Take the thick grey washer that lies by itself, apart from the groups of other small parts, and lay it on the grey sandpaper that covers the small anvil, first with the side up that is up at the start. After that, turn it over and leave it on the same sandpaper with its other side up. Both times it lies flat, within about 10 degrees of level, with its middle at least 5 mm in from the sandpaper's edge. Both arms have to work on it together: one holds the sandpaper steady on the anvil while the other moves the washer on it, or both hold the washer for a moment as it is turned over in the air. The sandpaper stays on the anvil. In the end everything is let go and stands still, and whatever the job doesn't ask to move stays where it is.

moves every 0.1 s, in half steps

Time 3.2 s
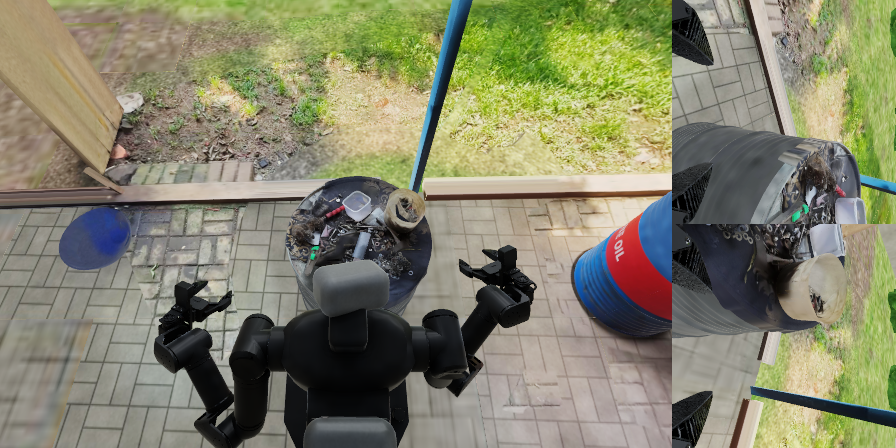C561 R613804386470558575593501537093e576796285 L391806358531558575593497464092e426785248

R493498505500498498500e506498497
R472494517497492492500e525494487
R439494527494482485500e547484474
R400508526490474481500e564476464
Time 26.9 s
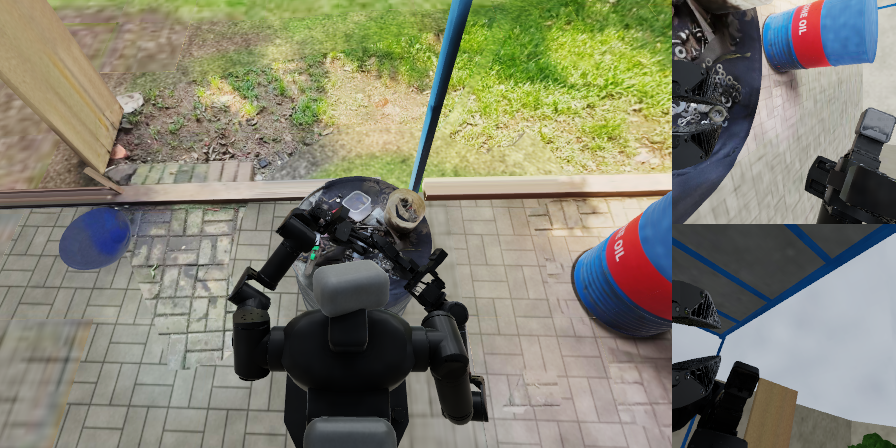C561 R521749377430458558480589540027e581789261 L528801386580552470470493405016e428780336

L481592543522496580500e525440574
L462564557524490570500e521442562
L457536561525486555500e518448550
L460518553521488542500e514458537
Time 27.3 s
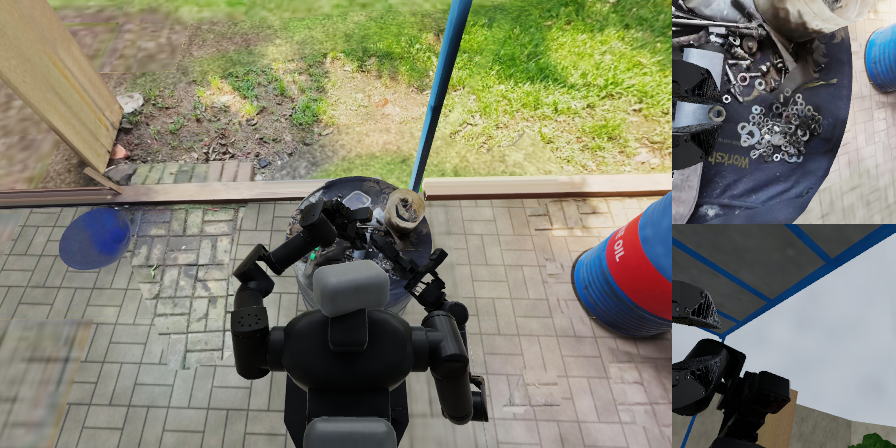C561 R521749377430458558480589540027e581789261 L520814398549586488481497402016e431770348

L477506531513494525500e509474521
L493502511505498509500e505490509
hold
hold
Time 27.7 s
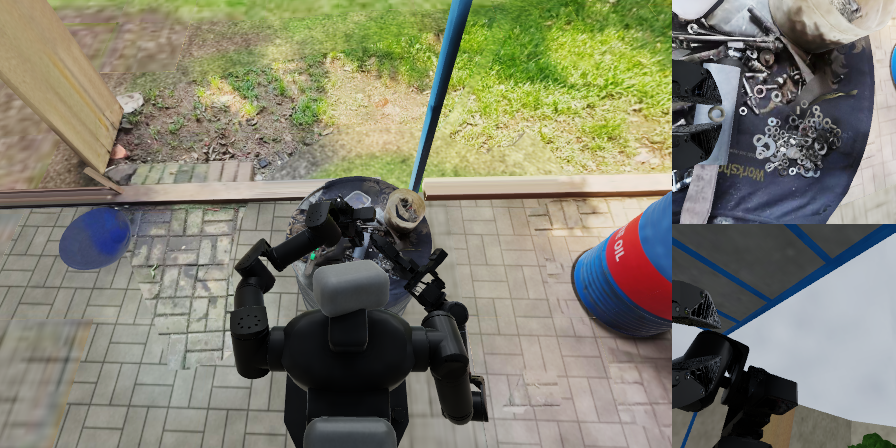C561 R521749377430458558480589540027e581789261 L518814401543590492483500401016e432767350

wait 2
L500502500
L500506500
L500508500
L498508500
L498508502e490492503
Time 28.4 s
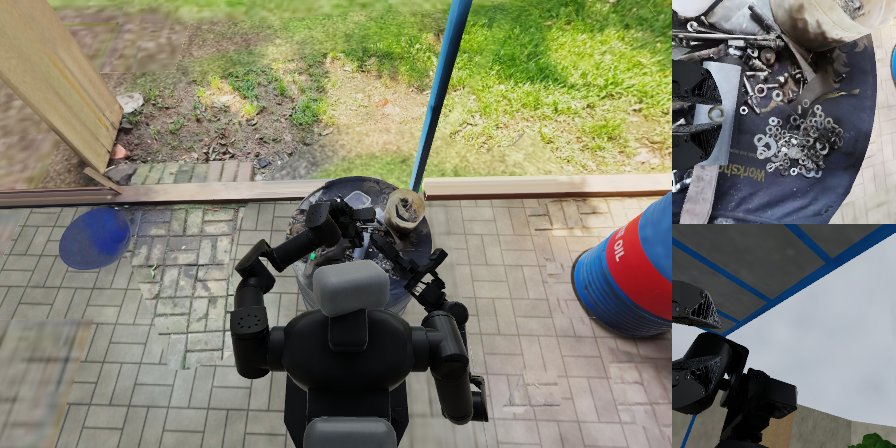C561 R521749377430458558480589540027e581789261 L518815400543590492483499401016e432767350

L496508502e488492503
L493506505
L494506503
L496506502
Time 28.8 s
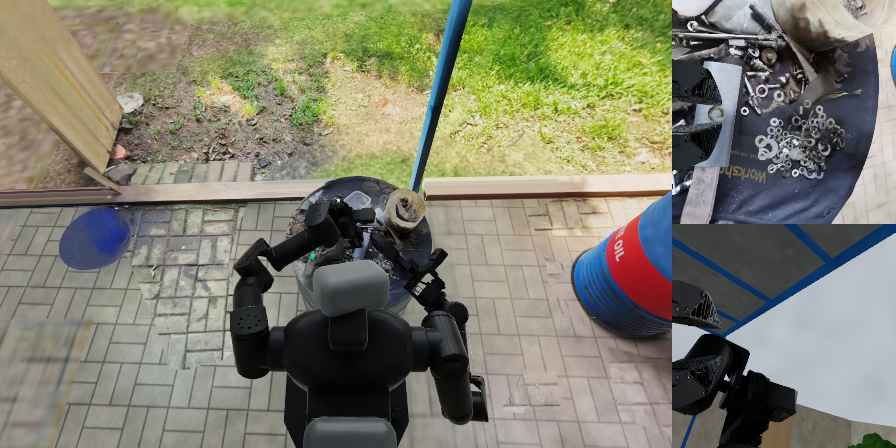C561 R521749377430458558480589540027e581789261 L518816401543590492483500401016e431766350

L496508502
L498508502
L498506500
L498506500
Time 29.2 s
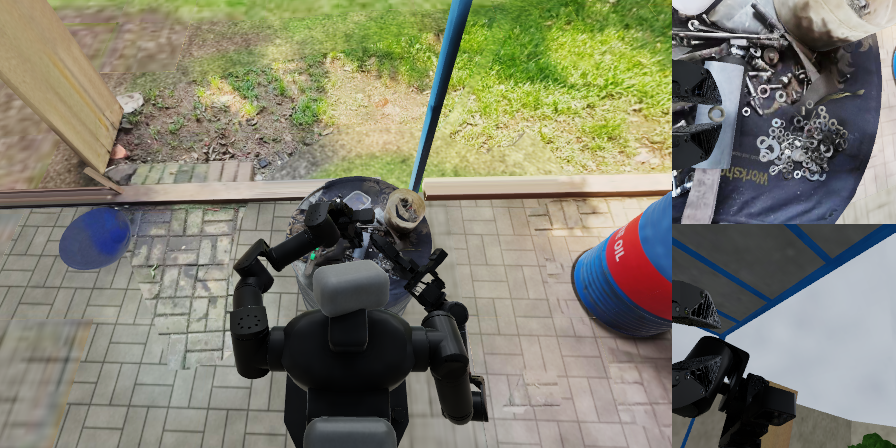C561 R521749377430458558480589540027e581789261 L517817401543590492483500401016e431766350

L498506500
L498506500
L498508500
L500500500
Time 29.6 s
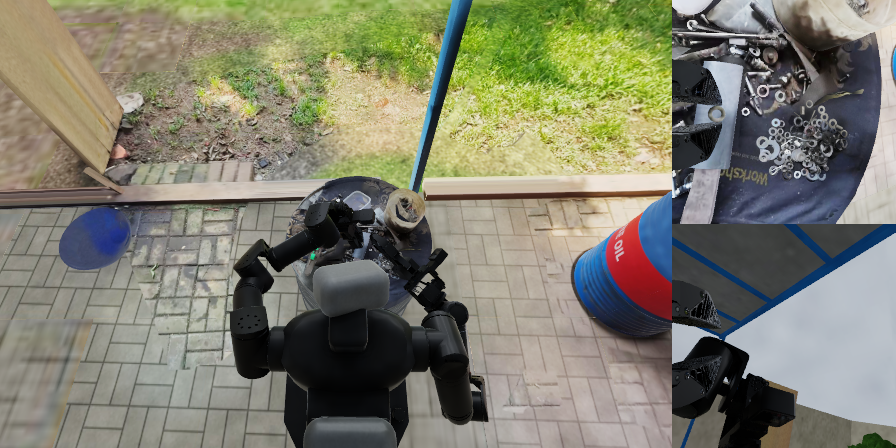C561 R521749377430458558480589540027e581789261 L518818401543590492483500401016e431767350

hold
hold
hold
L500502500500500500514
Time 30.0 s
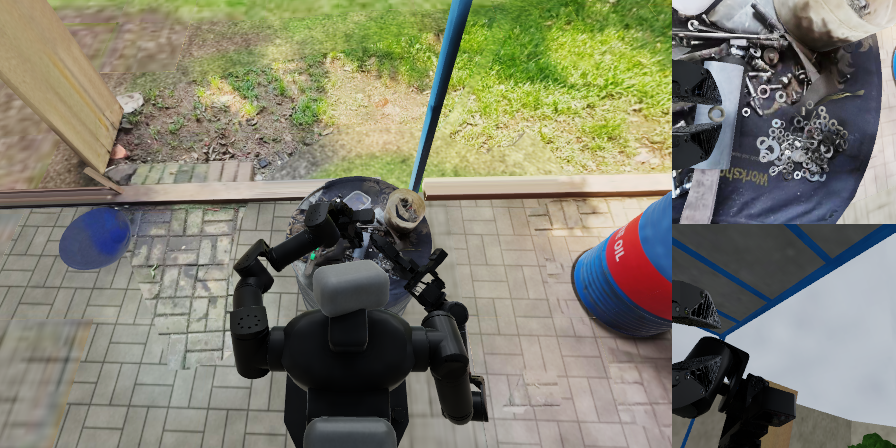C561 R521749377430458558480589540027e581789261 L517818401543590492483500401017e431767350

L500502500500500500507
L500502500500500500505
hold
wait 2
L500480498
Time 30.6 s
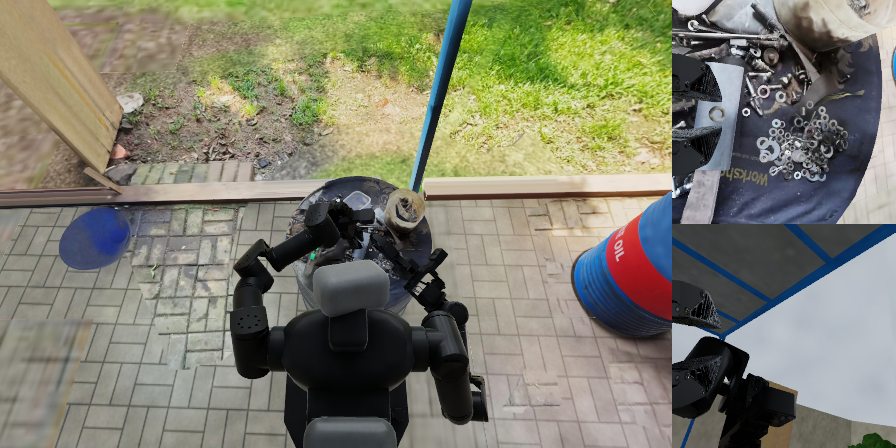C561 R521749377430458558480589540027e581789261 L517817401543590492483499401023e431766350

L500460500
L492420503
L479390507
L485422512
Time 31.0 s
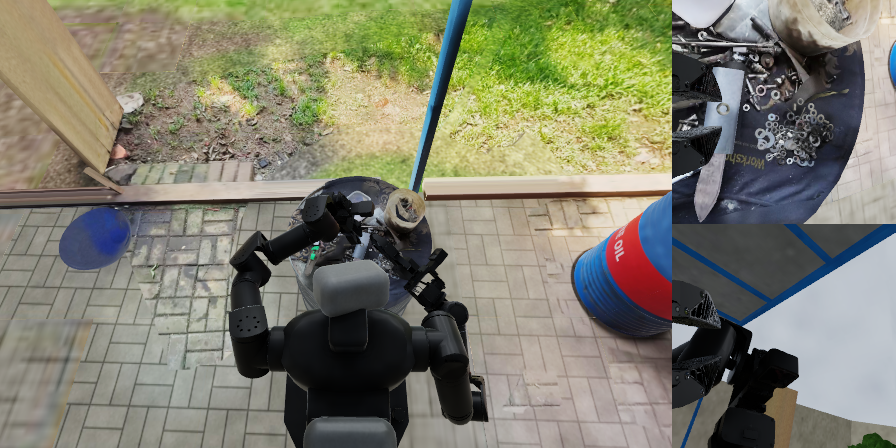C561 R521749377430458558480589540027e581789261 L515803401543590492483499401023e430761353

L495468511e487476512
Le493488505
L495496505
L496496502
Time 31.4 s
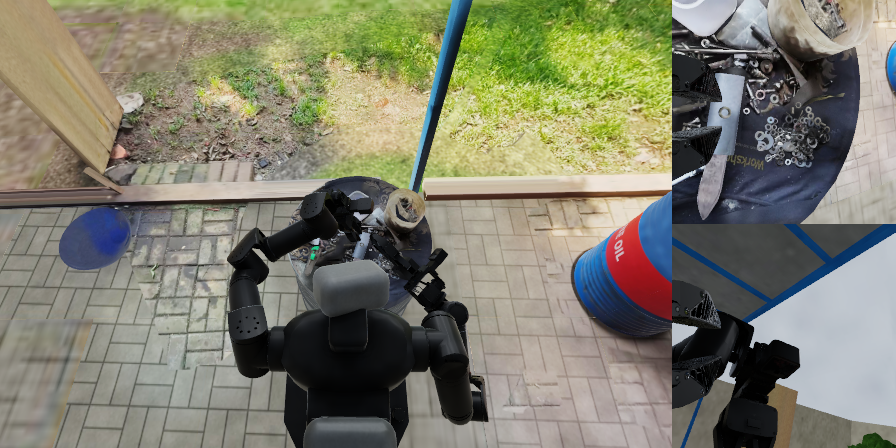C561 R521749377430458558480589540027e581789261 L515802401543590492483499401023e429758354

L498496502
hold
hold
hold
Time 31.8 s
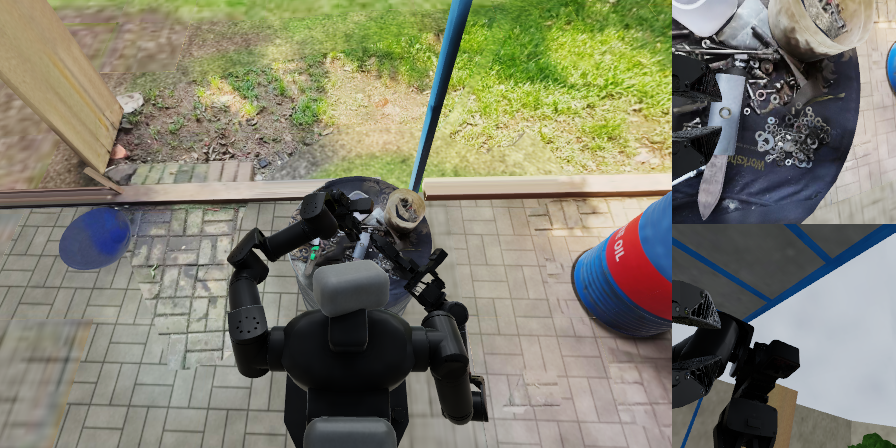C561 R521749377430458558480589540027e581789261 L515801401543590492483499401023e429758354

hold
hold
hold
hold
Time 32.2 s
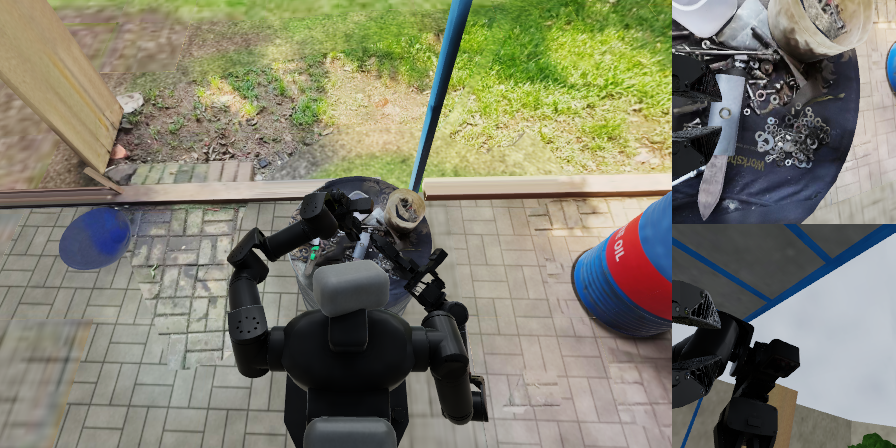C561 R521749377430458558480589540027e581789261 L515801402543590492483500401023e429758355

hold
hold
hold
hold
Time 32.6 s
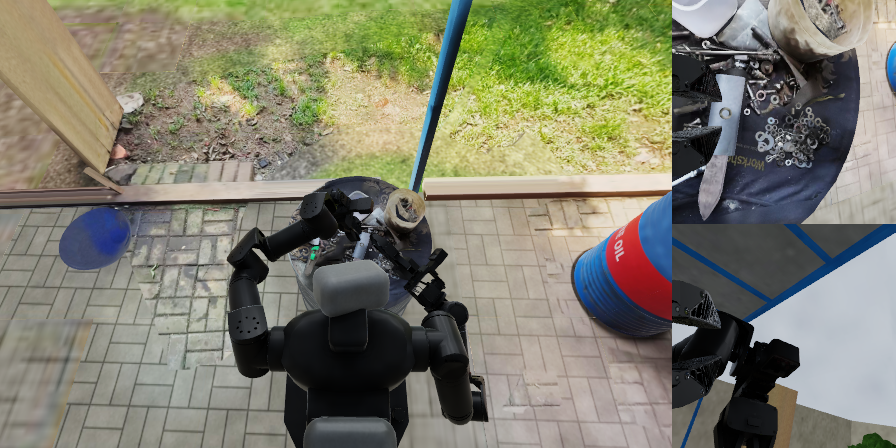C561 R521749377430458558480589540027e581789261 L515801402543590492483500401023e428758355

done
